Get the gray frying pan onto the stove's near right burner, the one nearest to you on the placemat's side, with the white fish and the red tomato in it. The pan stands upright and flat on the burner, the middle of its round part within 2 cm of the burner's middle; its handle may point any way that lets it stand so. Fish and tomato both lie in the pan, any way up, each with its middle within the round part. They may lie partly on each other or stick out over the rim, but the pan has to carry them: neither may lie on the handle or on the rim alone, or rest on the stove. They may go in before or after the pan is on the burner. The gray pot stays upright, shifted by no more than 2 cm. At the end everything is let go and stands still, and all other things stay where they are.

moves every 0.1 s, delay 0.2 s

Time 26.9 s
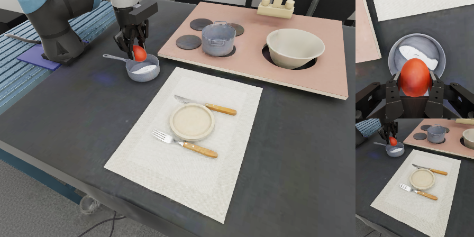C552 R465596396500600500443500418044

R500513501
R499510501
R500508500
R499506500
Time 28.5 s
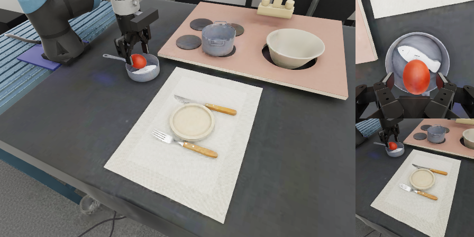C552 R465600396499600500443500418072

R500485499
R501491499
R501496499
hold
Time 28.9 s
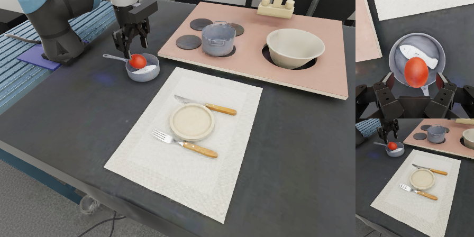C552 R465594396499600501443500418072

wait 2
R495497500500498499500
R481493502500493499500
R464489505500487500500
R452489508500483500500
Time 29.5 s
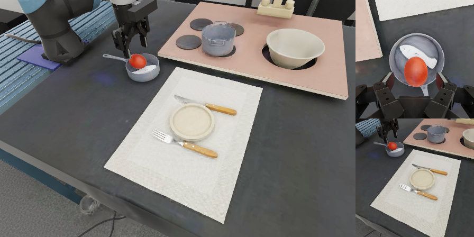C552 R464593396500600500444500417072

R450493511500482500500
R457499512500484500500
R472501510500489500500
R487502506500495500500
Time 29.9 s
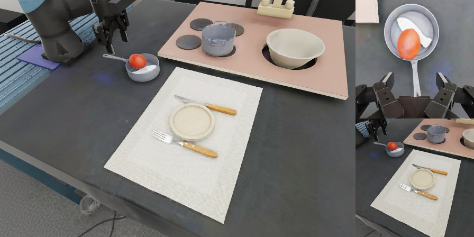C552 R448590399500600500462500408072

R496501502
R499502501
R499502501
R499501501
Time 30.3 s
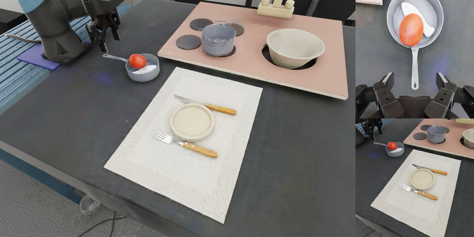C552 R443590401500600500469500405072

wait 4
R500507500500500500470
R499513501500500500470
R499517501500500500471
R499516501500500500487
R499514500
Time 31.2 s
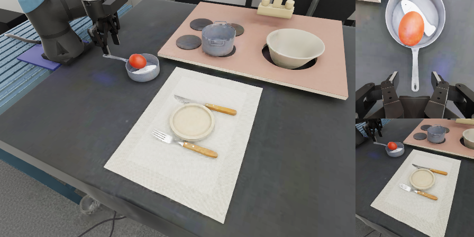C552 R443593401500600500469500405049

R499514500500500500494
R500515500500500500494
R500517500500500500494
R500513500
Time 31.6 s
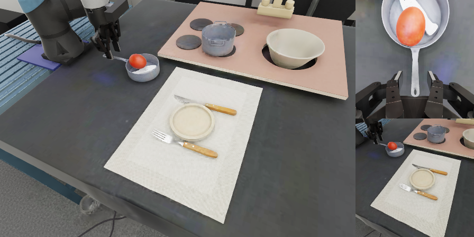C552 R443598401500600500469500405039

R499510500
R500508500
R500507500500500501490
R500504500500500501490
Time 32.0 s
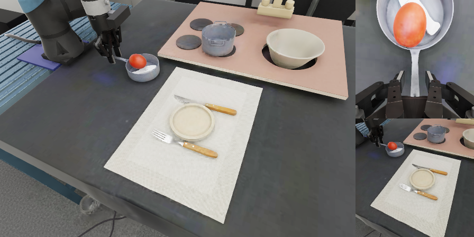C552 R443602401501600500469500405036

R500501501500499500482
R500500500500499500491
R500499500500500500482
R500499499500500500490
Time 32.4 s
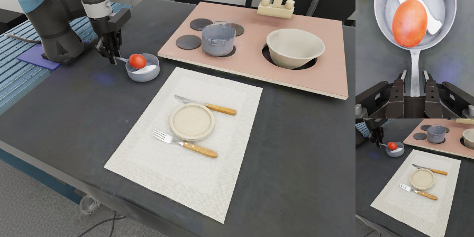C552 R443604401500600500469500405022

R501498500500500500482
R501498500500500500490
R500497500500500500490
R500497500500500500490
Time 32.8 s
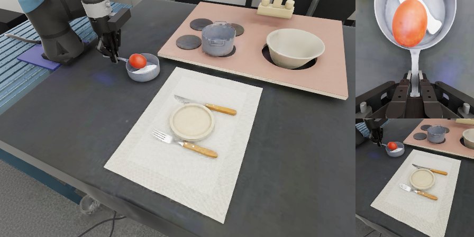C552 R443603401500600500469500405010

R500491499
R501486499
R501482499
R501482499
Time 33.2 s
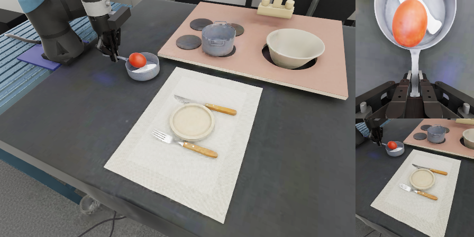C552 R443602401499600500469500405010

R500484499
R500484499
R500484499
R501482499
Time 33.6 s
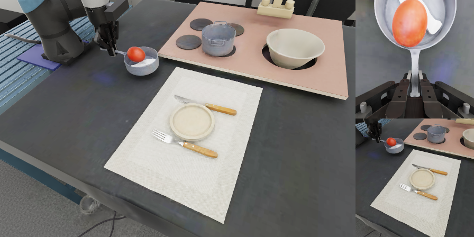C552 R442596401499600500469500405010

R501482499
R501483499
R501489499
R500495499
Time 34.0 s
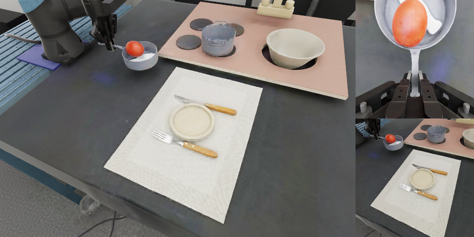C552 R443590401499600500469500405010

hold
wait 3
R504498502
R514496507
R529493516500499500490
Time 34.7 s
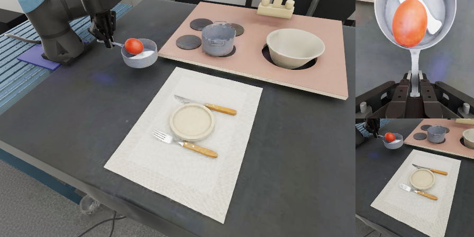C552 R443589401500600500469500405010

R542491527500498500490
R551491538500497500490
R554494548500497500490
R552497555500497500490
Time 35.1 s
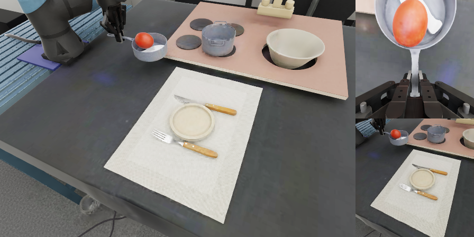C552 R453586408500600500470500405010

R545500556500497500490
R535502550
R522502535
R510501517
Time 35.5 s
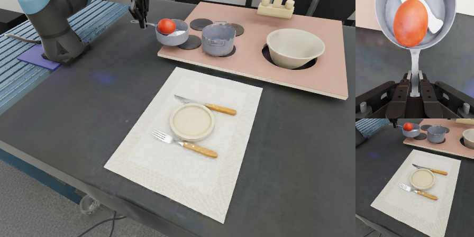C552 R471585427499600500474500403010

R503500504
hold
hold
hold
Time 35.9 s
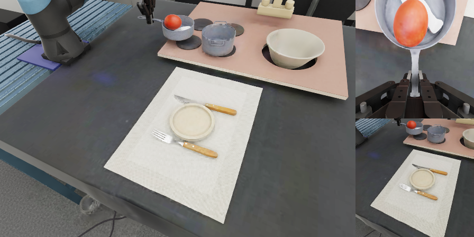C552 R475585433499600500474500403010

R504505499
R507510497
R508511497
R509510496
R510509496
R508506496
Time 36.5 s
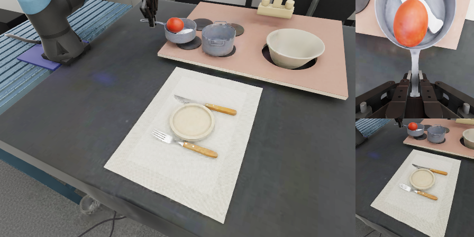C552 R477588432500600500474500403010

R508504496
R509503495
R509503496
R506502497
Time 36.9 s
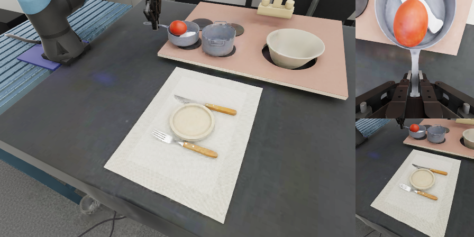C552 R480590431500600500474500403010

R503501499
R502502499
R501501500500500499514
R500501500
